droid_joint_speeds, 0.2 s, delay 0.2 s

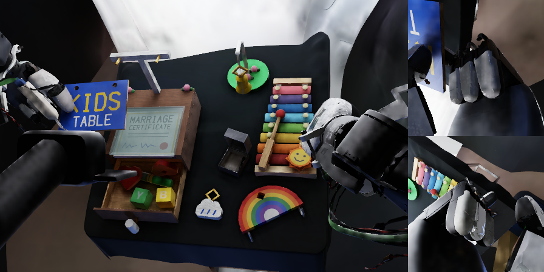R joints -7 -27 28 -29 -43 -64, 320 -266 127, -16 -39 -91, -82 -46 34, 32, tips 12 96 75, 12 39 80, 17 73 10, 36 72 1, 51 71 -11. L joints 7 -65 113 -4 78 10, 463 296 124, 18 -90 -40, 14 42 -90, 5, tips 38 -86 69, 37 -53 72, 22 -73 14, 35 -72 0, 48 -70 -14. Camera -5 -194 724, 53 26 -80, 14 -97 -22

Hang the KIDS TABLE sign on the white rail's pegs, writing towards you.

[0.00, 0.00, 0.00, 0.00, 0.00, 0.00, 0.63, 0.000, 0.000, 0.000, 0.000, 0.000, 0.000, 0.000, 0.000, 0.000, 0.000, 0.000, 0.000, 0.000, 0.000, 0.000, 0.46, 0.82, -1.43, 1.11, -1.05, -1.81, 1.00, 0.000, 0.000, 0.000, 0.000, 0.000, 0.000, 0.000, 0.000, 0.000, 0.000, 0.000, 0.000, 0.000, 0.000, 0.000]
